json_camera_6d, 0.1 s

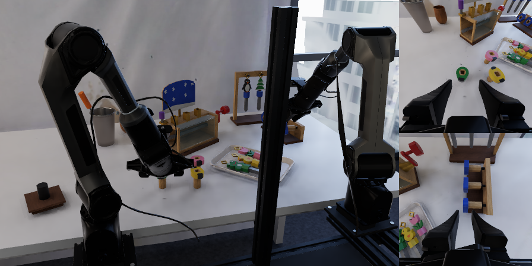R 323 -55 1191, -28 60 75, 92 -5 38, 26. L -96 98 899, -1 30 95, 100 -3 2, 59. Camera 528, 0 -92 -40
{"right": {"position": [0.323, -0.055, 1.191], "rotation": [-0.263, -0.798, 0.543, 0.925, -0.047, 0.378], "gripper": 0.026}, "left": {"position": [-0.096, 0.098, 0.899], "rotation": [-0.034, -0.952, 0.304, 0.999, -0.029, 0.022], "gripper": 0.059}}

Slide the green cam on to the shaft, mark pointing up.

{"right": {"position": [0.325, -0.055, 1.186], "rotation": [-0.263, -0.795, 0.547, 0.926, -0.050, 0.373], "gripper": 0.027}, "left": {"position": [-0.103, 0.100, 0.900], "rotation": [-0.024, -0.955, 0.295, 0.999, -0.013, 0.039], "gripper": 0.060}}
